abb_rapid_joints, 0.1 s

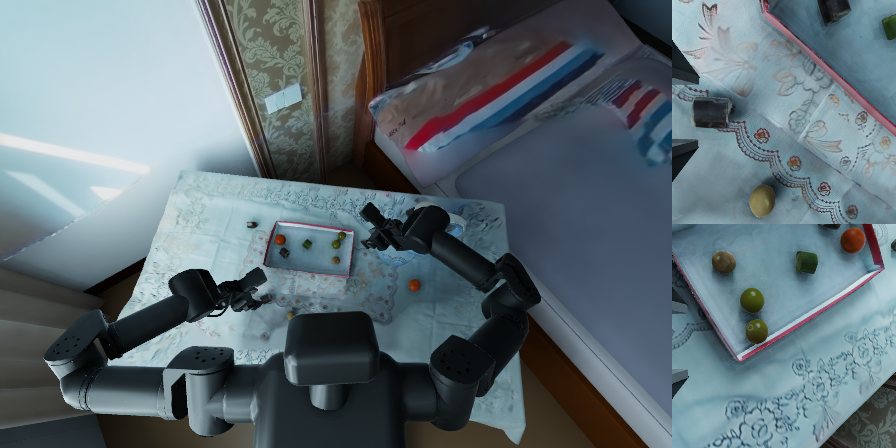R joints -55 -49 61 -108 -67 64 -1, 467 -125 142, 31 40 -86, 78 -62 0, 40. L joints -35 85 -65 -135 50 49 -11, 276 264 84, 16 -31 -94, -88 -48 0, 40. Camera 24 -17 1221, 42 0 -91, -1 -100 -1
T_ROB_R: MoveAbsJ [-55.5,-48.5,61.3,-107.9,-67.2,64.4,-1.2], vmax, fine, tool0;
T_ROB_R: g_MoveTo 39.6;
T_ROB_L: MoveAbsJ [-34.9,85.2,-65.5,-134.9,49.7,48.7,-10.7], vmax, fine, tool0;
T_ROB_L: g_MoveTo 40.0;

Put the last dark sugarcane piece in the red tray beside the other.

T_ROB_R: g_MoveTo 40.1;
T_ROB_L: MoveAbsJ [-34.9,85.0,-65.6,-134.7,49.6,48.7,-10.9], vmax, fine, tool0;
T_ROB_L: g_MoveTo 42.5;
